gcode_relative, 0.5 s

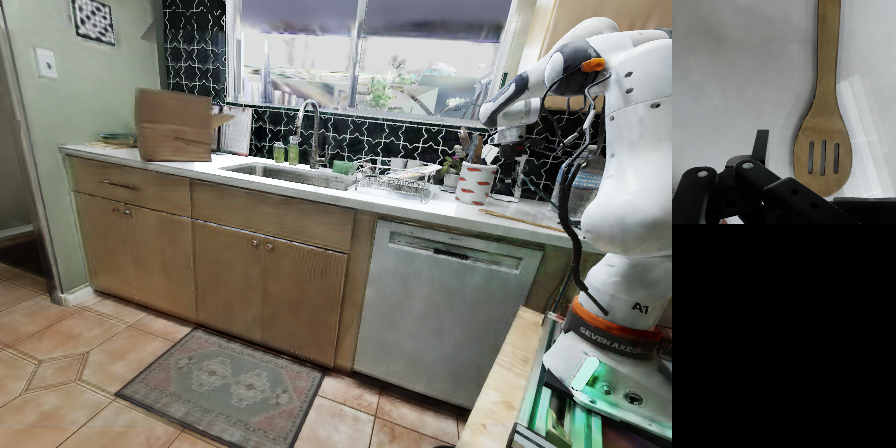R 546 309 114, 2 -24 -97, -100 -7 0, 87. Camera -715 111 284, 73 59 -33, 65 -75 10

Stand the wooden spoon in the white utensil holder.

G91 G1 X-4.4 Y7.1 Z1.2 A1.3 B0.2 C-1.4 S87.0
